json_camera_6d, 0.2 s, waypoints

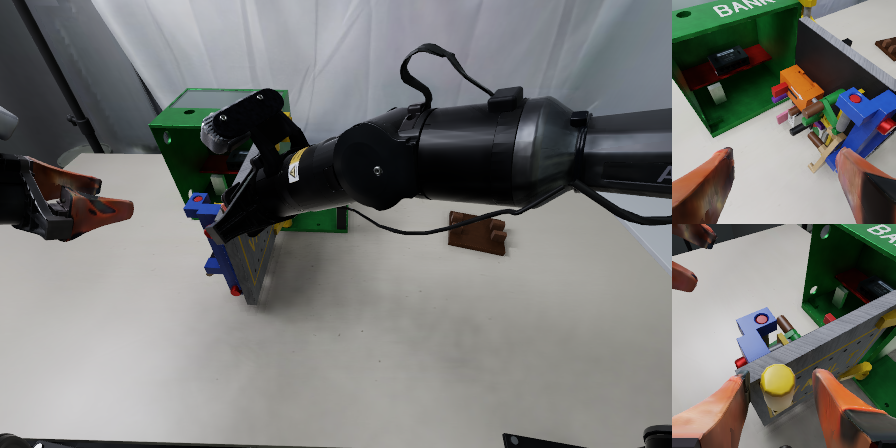R -112 -30 378, -68 9 73, 57 -57 59, 45. L -291 -34 380, 49 -6 87, 81 41 -42, 69. Camera 481, 0 -72 -70
{"right": {"position": [-0.112, -0.030, 0.378], "rotation": [-0.470, -0.817, -0.334, 0.569, -0.569, 0.594], "gripper": 0.045}, "left": {"position": [-0.291, -0.034, 0.380], "rotation": [0.335, -0.909, -0.250, 0.807, 0.413, -0.422], "gripper": 0.069}}

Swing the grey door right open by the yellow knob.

{"right": {"position": [-0.115, -0.032, 0.373], "rotation": [-0.466, -0.815, -0.346, 0.563, -0.574, 0.595], "gripper": 0.035}, "left": {"position": [-0.291, -0.034, 0.380], "rotation": [0.335, -0.908, -0.251, 0.807, 0.414, -0.422], "gripper": 0.070}}
